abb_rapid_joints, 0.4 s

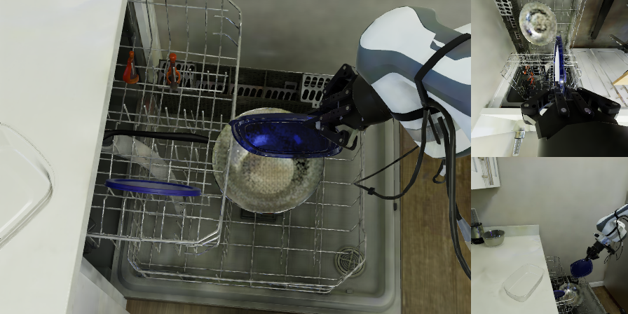R joints -55 18 50 -133 36 139 -119, 525 48 -25, 8 57 -82, -99 10 -3, 11. Camera 146 202 852, 34 -4 -94, -1 -100 4
MoveAbsJ [-55.3,17.6,49.6,-132.6,35.6,139.4,-119.4], vmax, fine, tool0;
g_MoveTo 11.4;

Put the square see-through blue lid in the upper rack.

MoveAbsJ [-45.3,25.3,47.0,-125.4,29.0,144.9,-109.9], vmax, fine, tool0;
g_MoveTo 0.4;
